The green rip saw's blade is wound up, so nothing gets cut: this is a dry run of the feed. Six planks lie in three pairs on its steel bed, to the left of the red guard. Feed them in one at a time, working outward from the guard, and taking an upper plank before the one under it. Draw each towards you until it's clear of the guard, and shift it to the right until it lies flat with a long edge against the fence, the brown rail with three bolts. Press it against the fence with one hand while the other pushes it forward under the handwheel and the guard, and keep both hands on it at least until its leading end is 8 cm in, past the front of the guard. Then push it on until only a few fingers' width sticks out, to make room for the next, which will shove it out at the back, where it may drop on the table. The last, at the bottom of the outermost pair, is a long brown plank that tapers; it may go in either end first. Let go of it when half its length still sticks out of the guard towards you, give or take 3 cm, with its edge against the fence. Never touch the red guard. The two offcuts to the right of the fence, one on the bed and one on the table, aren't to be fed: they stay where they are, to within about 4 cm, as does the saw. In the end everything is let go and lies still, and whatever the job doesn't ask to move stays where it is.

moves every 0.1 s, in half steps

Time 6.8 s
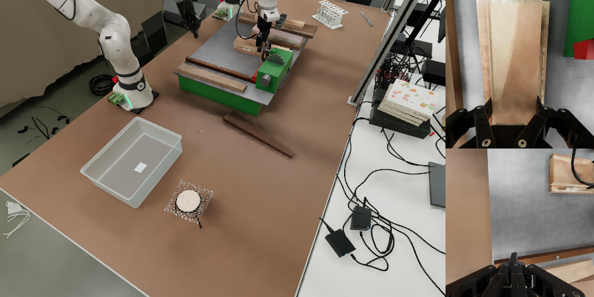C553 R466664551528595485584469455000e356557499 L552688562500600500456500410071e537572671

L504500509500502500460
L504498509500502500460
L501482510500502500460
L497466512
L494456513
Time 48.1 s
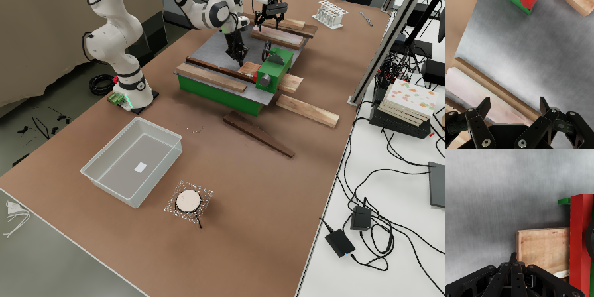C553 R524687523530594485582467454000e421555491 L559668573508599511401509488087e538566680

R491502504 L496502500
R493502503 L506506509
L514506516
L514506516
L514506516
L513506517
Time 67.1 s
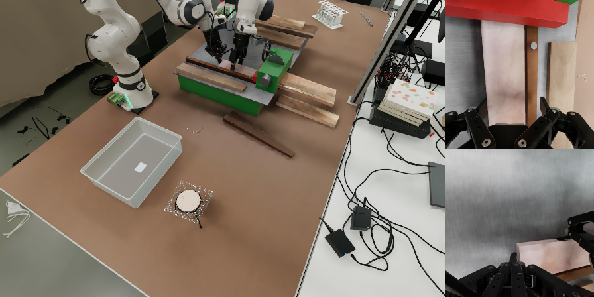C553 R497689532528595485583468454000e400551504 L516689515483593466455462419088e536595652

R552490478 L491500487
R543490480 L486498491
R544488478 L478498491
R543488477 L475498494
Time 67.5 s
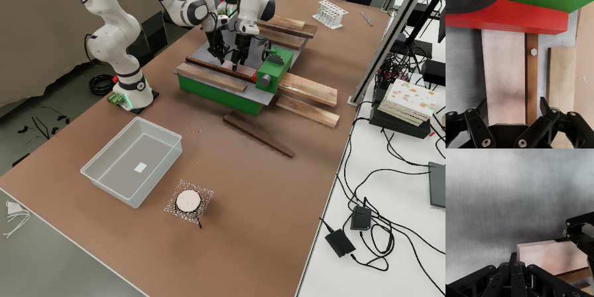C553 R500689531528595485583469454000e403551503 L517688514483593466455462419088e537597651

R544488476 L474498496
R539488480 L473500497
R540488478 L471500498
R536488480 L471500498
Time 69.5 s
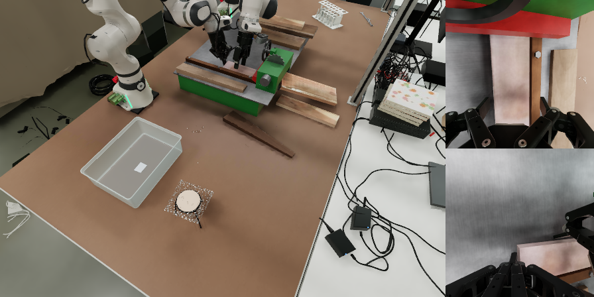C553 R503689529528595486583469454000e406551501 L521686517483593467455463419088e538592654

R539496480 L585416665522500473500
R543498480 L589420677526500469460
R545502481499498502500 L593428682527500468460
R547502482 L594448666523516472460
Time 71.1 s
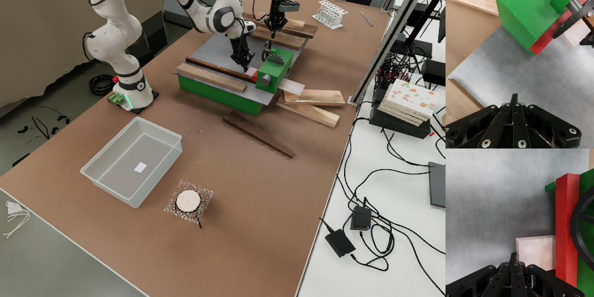C553 R530688513528595485582468453000e424557488 L566670560494598482404489474000e547567684

R534502495 L571498587509550489500
R512496507 L571498587509550489500
R492492516 L571498587511550490500
R459480535 L571498587511548490500
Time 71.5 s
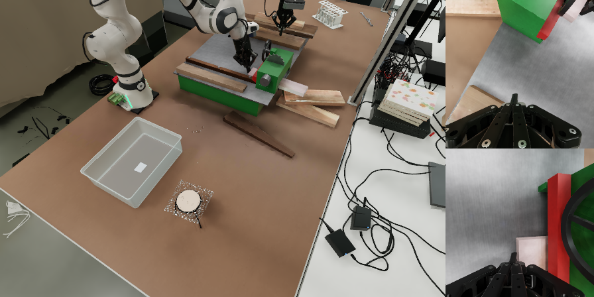C553 R533688512528595485582468453000e425557487 L577670567494598484400493500000e550566687

R430468551 L569498586511548490500
R392452567494496494500 L567498585511550490500
R363440572486498484500 L567498585511550490500
R345434573479498473500 L564498583511546490500
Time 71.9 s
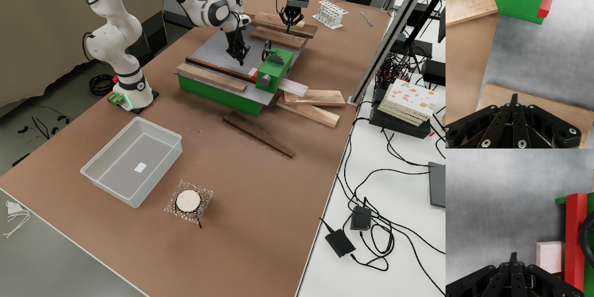C553 R522684524530594485583466455000e415554494 L588669574493599485403497526000e552566690

R337432572477500465500 L561498579511544490500
R335430566481502469500 L551498572511536490500
R338428559485504474500 L544498565513530491500
R344424556495504490500 L532498558513522491500
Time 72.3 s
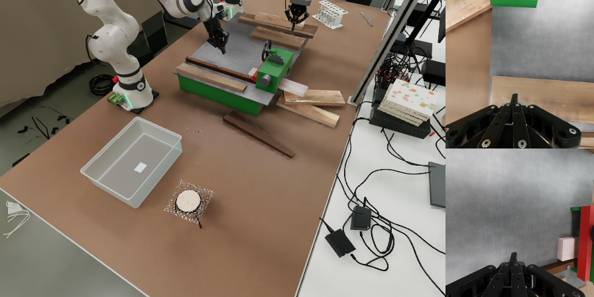C553 R499677538539590479579455459000e389551507 L595669579493599486410499543000e554566693

R349422552502504501500 L524498553513516491500
R358426550507502511500 L516496546511510493500
R365432552511498516500 L513496544511504493500
R382448544510496518500 L511498542511502493500
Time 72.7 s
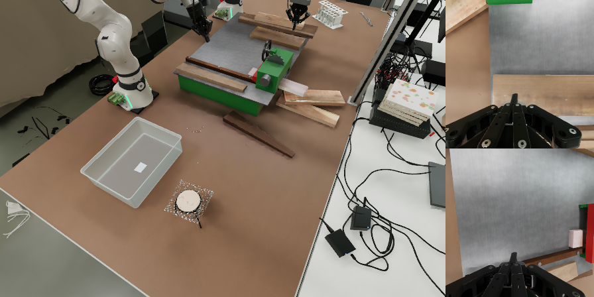C553 R481667547535591480580459455000e368553504 L596669580493599487412500548000e554566693

R398460538510496518500 L511498542513500494500
R423472525508496514500 L511498542513500494500
R443482519507496511500 L511498542513500494500
R463488510505496508500 L511496535509500494500
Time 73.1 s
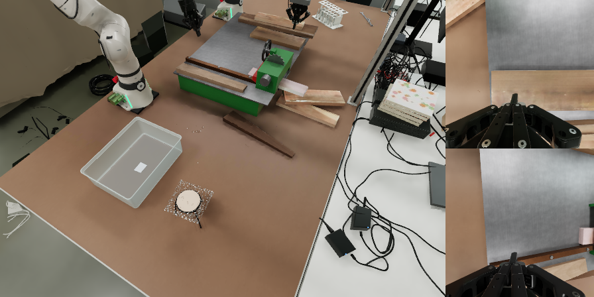C553 R469662552530594483582466454000e360555498 L597669582494599490413500549000e554565693

R474494507503496507500 L507498523505498496500
R481498504504496505500 L502500515
R482498505504496505500 L496504510
R482498505502496504500 L497506505
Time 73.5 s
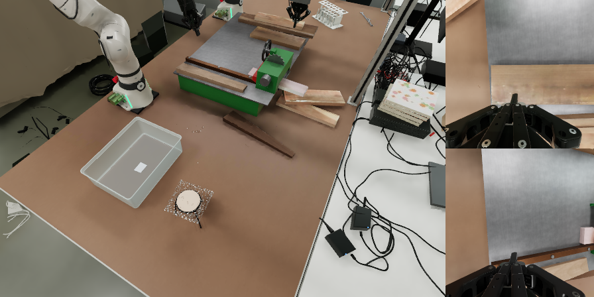C553 R469662552529594484582467454000e359555497 L597669585496600492413500549000e553564694

R482498505502496504500 L497504501
R485498502
R488498500 L502500497
R495498497 L502500497
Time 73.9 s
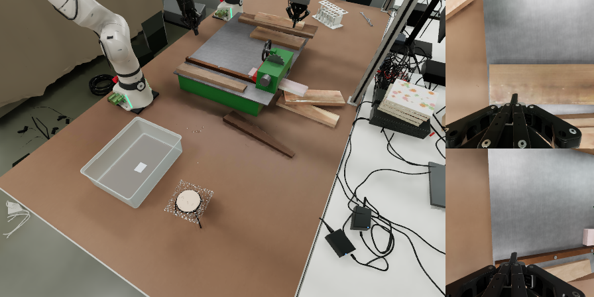C553 R467661553528595485584468455000e358556496 L597669585496600492412500548000e553564694

R498502496 L502500497
R500502496 L500500496
R499504497 L500500496
L500500496
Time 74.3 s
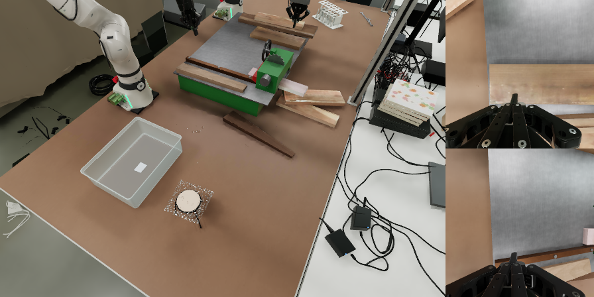C553 R466661552528595485584468455000e358556496 L597669586496600492412500548000e553564694

L500500496
L500500496
L500500496
hold
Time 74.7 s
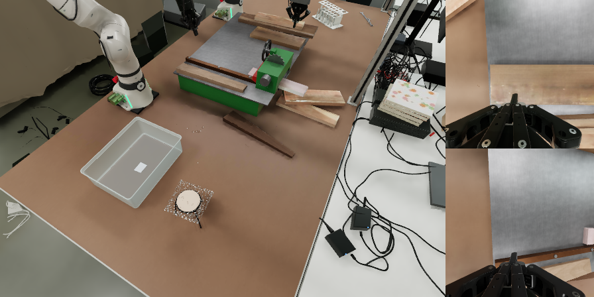C553 R466662552528595485584468455000e358556496 L597669585496600492412500548000e553564694

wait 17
L509504496
L519508493
L548520483
L576530472499502502500
L601540460
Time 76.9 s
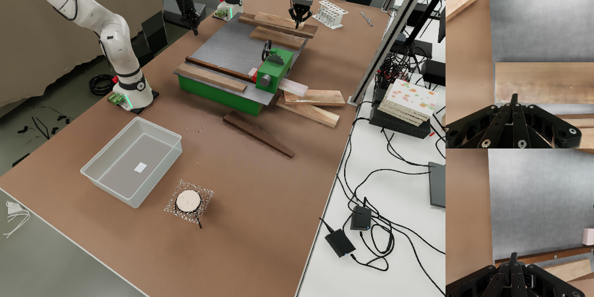C553 R466661552528595485584468455000e358556496 L603671584497600491412502548000e556567693

L613548453498506503500
L602552451500508504500
L587552456501508506500
L559556466501508506500
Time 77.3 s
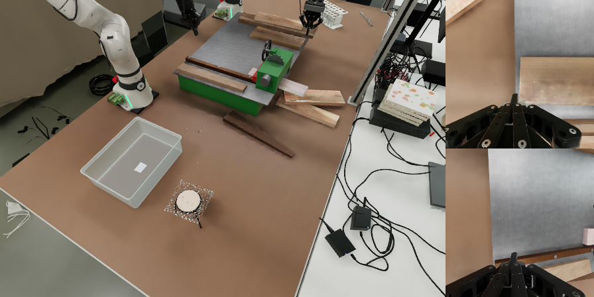C553 R466661552528595485584468455000e358556496 L617678579497599489412502547000e565575689

L538556477504508505500
L520558487505508503500
L513558491504508500500
L509546494504508500500
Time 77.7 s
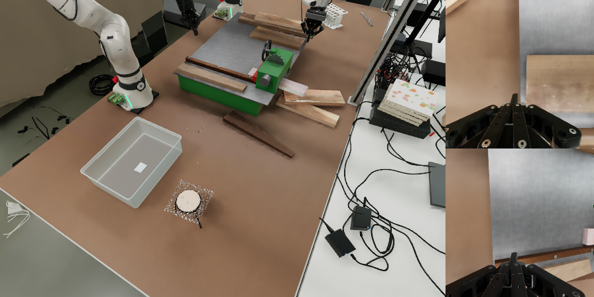C553 R466661552528595485584468455000e358556496 L619687578494599490412500548000e570581686

L510536492503506499500
L506518494
L502504497
L488494504
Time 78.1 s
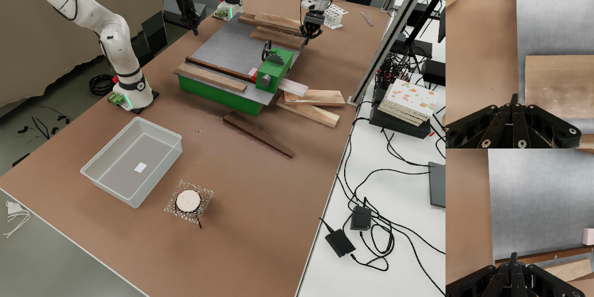C553 R466662552528595485584468455000e358556496 L618690577494599491413499549000e570582685

L475488510
L454488521
L436488531
L421490540
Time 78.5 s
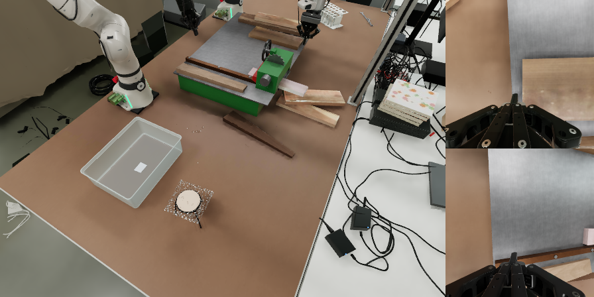C553 R466662552528595485584468455000e358556496 L613689578495599490414501551000e568579686

L409492547
L405494554
L405494556
L406494559
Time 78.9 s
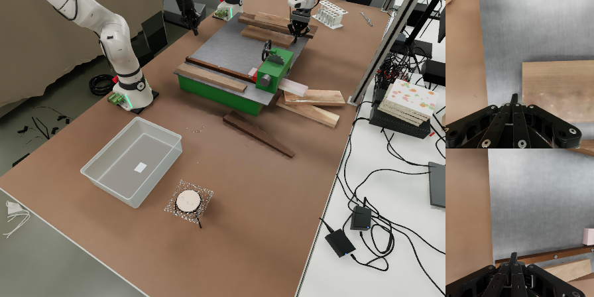C553 R466662552528595485584468455000e358556496 L602689581495599490414501551000e563574688

L406496559
L407494557
L408494556
L409494554
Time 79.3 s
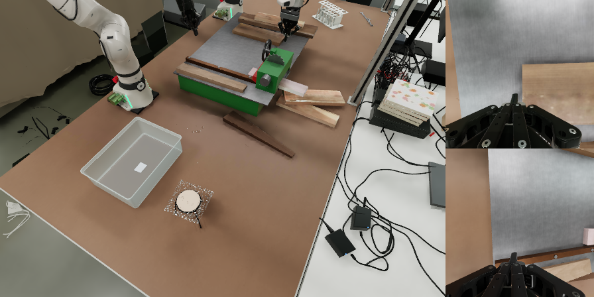C553 R466662552528595485584468455000e358556496 L588689586495599490414500551000e556567692

L411494555
L420496551
L427498549
L446500541
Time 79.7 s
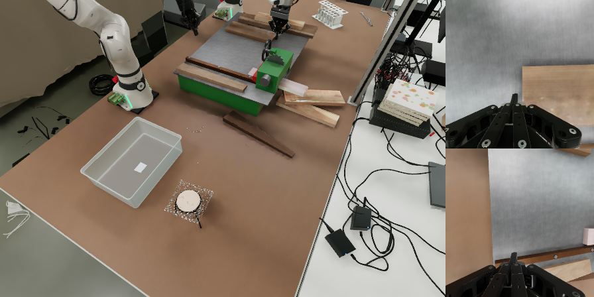C553 R466662552528595485584468455000e358556496 L576689591495599491414500551000e549562695

L460502534
L481490526
L493478519
L504456517
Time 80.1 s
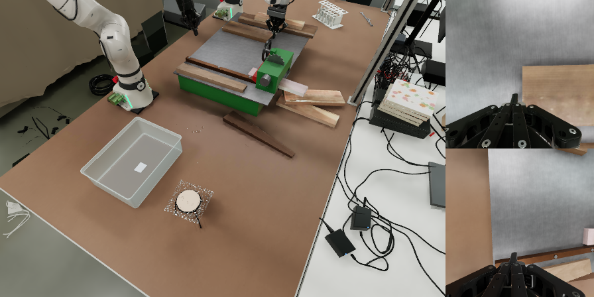C553 R466662552528595485584468455000e358556496 L573688593495599490414501550000e545560696

L511438516
L501436529502502501540
L490442539504504500540
L463456559508504498540
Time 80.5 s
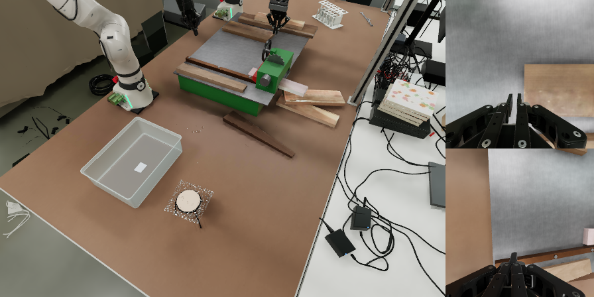C553 R466662552528595485584468455000e358556496 L574681594496599489413502549017e539558700

L441470579511502497540
L416476603514502497540
L403478621515502495540
L403476628514502492540
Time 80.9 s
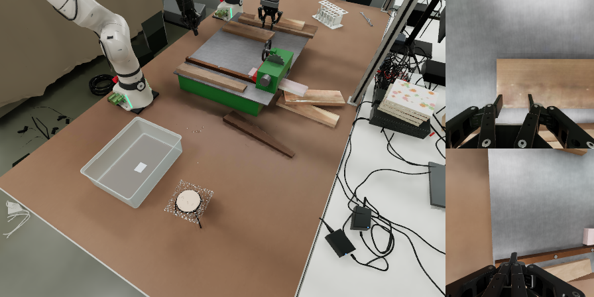C553 R466662552528595485584468455000e358556496 L562680605495600493412499548053e525554705

L406472627514502490539
L421472611509502489529
L433472595508502491520
L452476572506502494511
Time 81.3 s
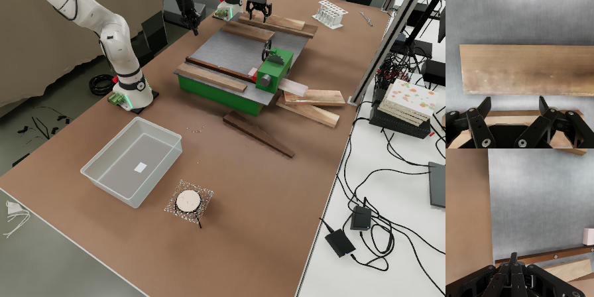C553 R466662552528595485584468455000e358556496 L550678617499600498412500547085e505553712

L467478552
L480482532
L486486519500504504500
L488490511501506506500
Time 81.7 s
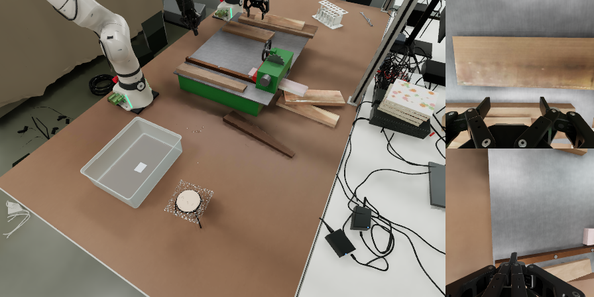C553 R466662552528595485584468455000e358556496 L548677623503600499411503546087e496555718

L487492509500506507500
L487492506500506507500
L487490506500506507500
L488490504501504506500
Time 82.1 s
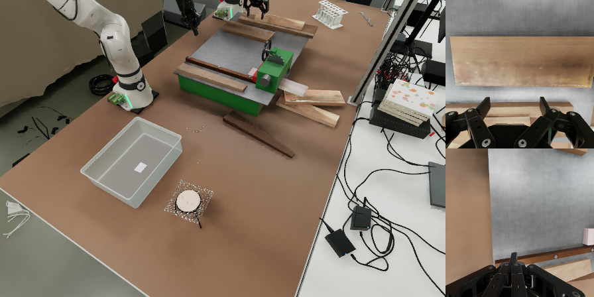C553 R466662552528595485584468455000e358556496 L547676624501600499412501548087e496555718

L491492504
L494494501
L497496498
hold
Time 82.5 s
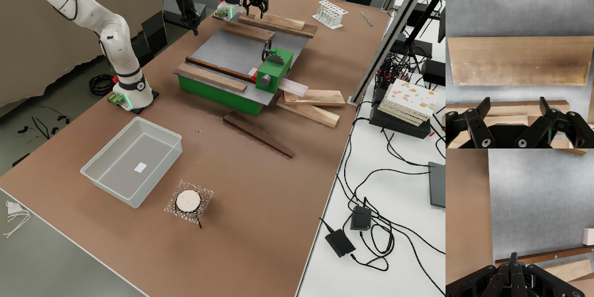C553 R466662552528595485584468455000e358556496 L546676624501600500413501549087e495555719

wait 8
L501500498e507498500
L501496498e515496507
L503492499497500501500e527492517
L502490501e541490528
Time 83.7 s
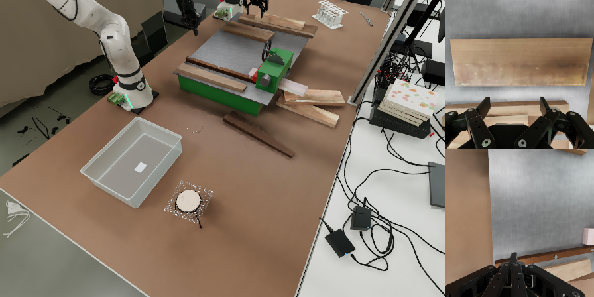C553 R466662552528595485584468455000e358556496 L546674624499600498413500549087e497554720

L502492504e554488534
L501500506499498497500e564488533
L499512509e569488529
L498522511e571490523
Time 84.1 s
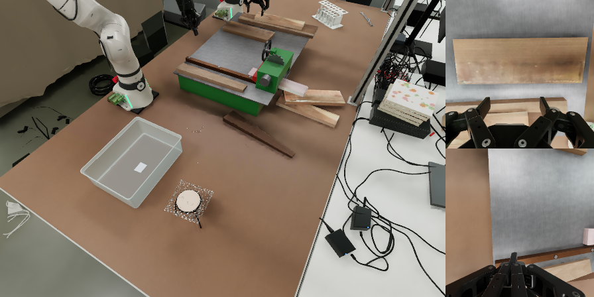C553 R466662552528595485584468455000e358556496 L547672625498600499413499549087e506553725

L499530509e566494515
L498534506499498494500e558496508
L498532503499498494500e547498504
L498526499499500494500e533498500
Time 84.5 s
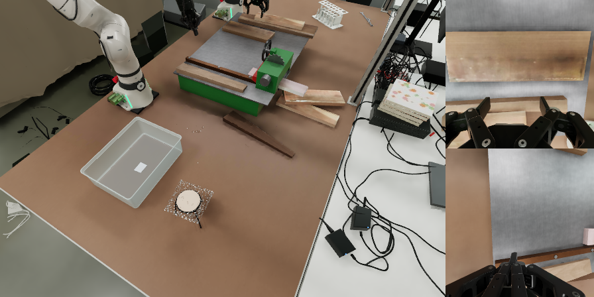C553 R466662552528595485584468455000e358556496 L547676627497600501413497549087e514552726

L499518494497500493500e519500500
L500512493495500492500
L500508493494498494500
L500506493494498494500
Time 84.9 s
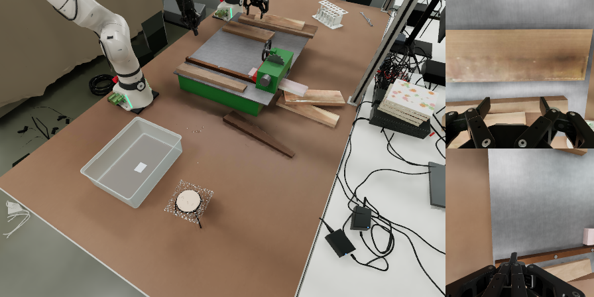C553 R466662552528595485584468455000e358556496 L546677628497600502413497549087e516552726

L500506493494498494500
L500506493494500494500
L499504494496500495500
L499502497
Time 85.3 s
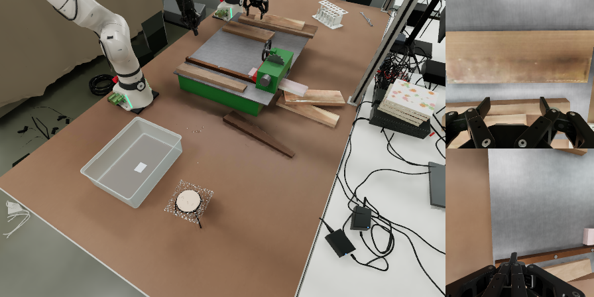C553 R466662552528595485584468455000e358556496 L546678627499600500413499549087e517552726

hold
hold
hold
hold
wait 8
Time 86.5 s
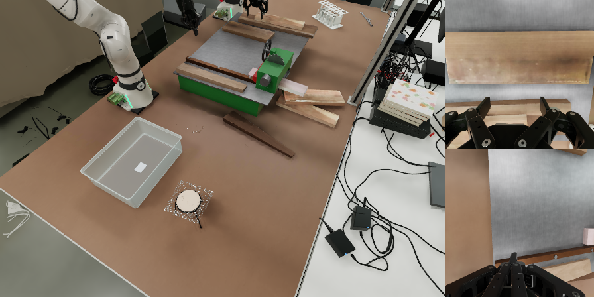C553 R466662552528595485584468455000e358556496 L547678627500600500413500549087e517552726

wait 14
L500514500
L500526500
L500548500
L502566494
L501578491
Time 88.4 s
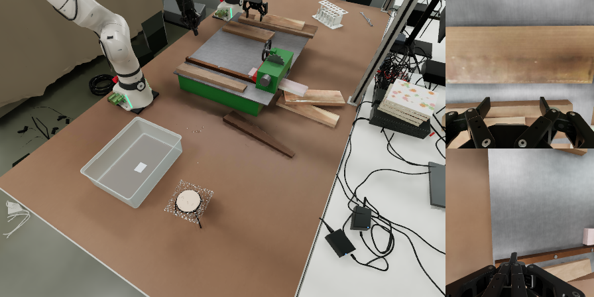C553 R466662552528595485584468455000e358556496 L546683628500600500413500548087e517552724

L502580489
L501566487
L502552485
L498532477
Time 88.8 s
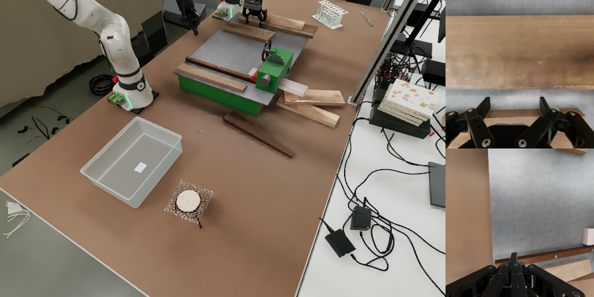C553 R466662552528595485584468455000e358556496 L546691628500600501412499548087e519552718

L494518472
L486516458
L480516445
R494506506 L470514427497496501500
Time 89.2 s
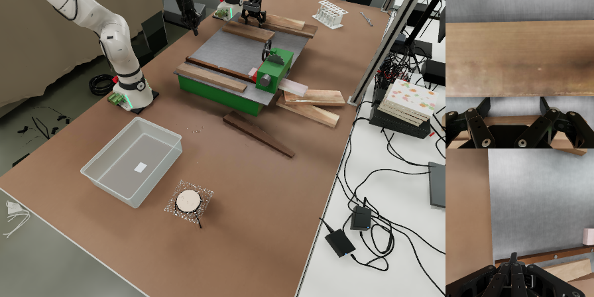C553 R466662552528595485584468455000e358556496 L545692626500600501413500549087e519552714

R486514510 L461514412
R471534524 L454512400
R456552536 L451510391
R453568537 L449510390
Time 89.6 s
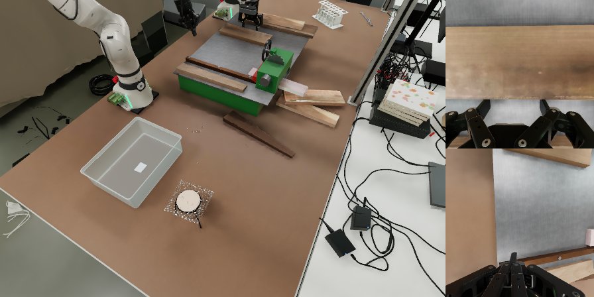C553 R463665556529594484583467455000e358556497 L539692615501600499413501549087e520553707

R455578533 L449512390
R463580524 L448512391
R472578518504500505500 L449512393
R483578508 L448514394
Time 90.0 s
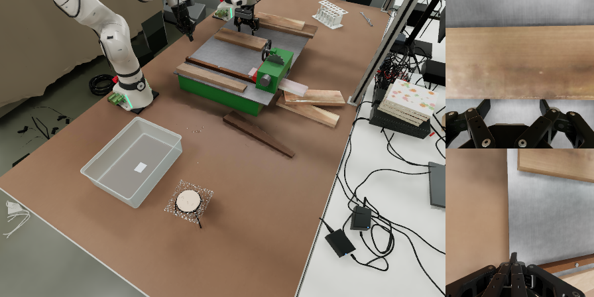C553 R458675560529594485583467456000e362554500 L532692602501600498413501548087e520555698

R492580502 L448514394
R497574498 L450514395
R498568496 L450514395
R499554497 L451514394
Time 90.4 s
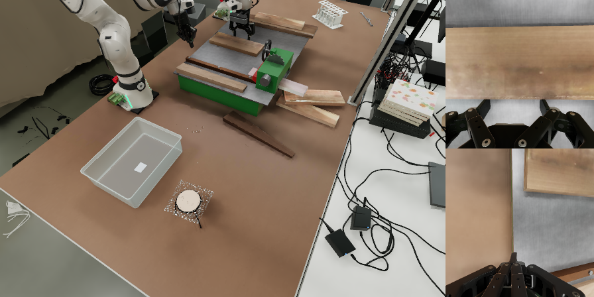C553 R458684560529595485583467455000e369553504 L526692590500600498413501548087e520558689

R498542499 L449514393
R497528498 L449514393
R495518497 L449516393
R495512497 L449516393
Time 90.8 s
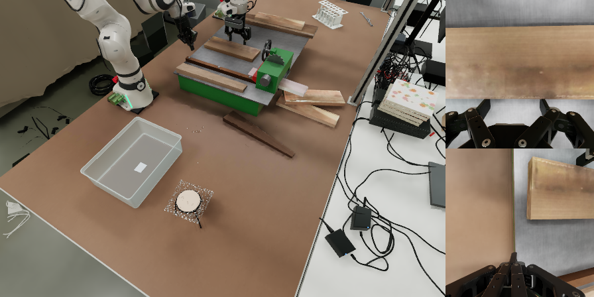C553 R458687560528595485584468455000e372552506 L519691577501600499413501548087e519563680

R497508498 L449516393
R497508498 L448516391
R498508496 L448516391
R498508496 L450516395
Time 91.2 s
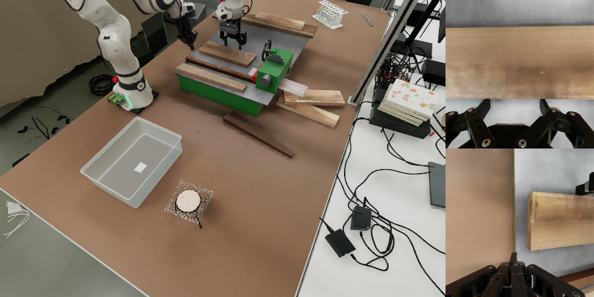C553 R458687560528595485584469455000e373552506 L513691565501600499413501548087e518569672

R498506496 L453516402
R498504496 L460514413502496501500
L465514424
L475512439
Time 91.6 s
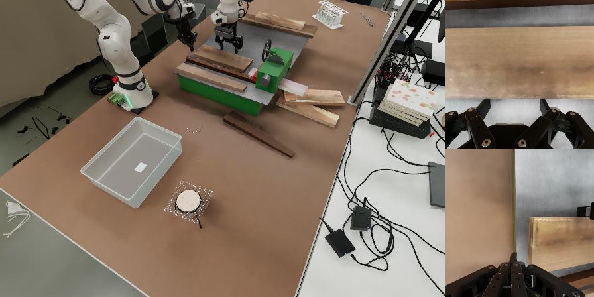C553 R458688560527595485584469455000e373552506 L507691555501600499412501548087e517574665

L480510452
L487510464
L491510473
L492512479
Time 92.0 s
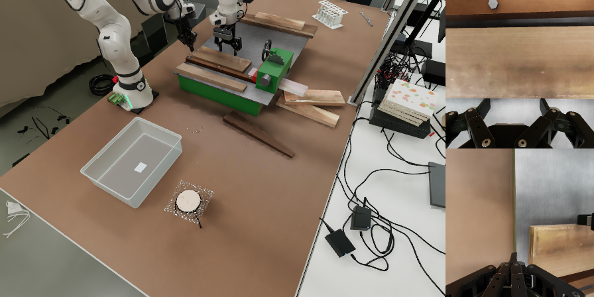C553 R458688560527595485584469455000e373552506 L506691552501600499412501548087e516577663

L493512481
L493512481
L492512483
L493512484
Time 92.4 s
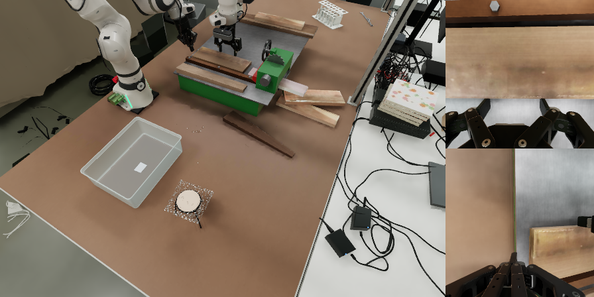C553 R458688560527595485584469455000e373552506 L506691551501600500412501547087e516578662

L493512489
L495508492
L498504496
hold
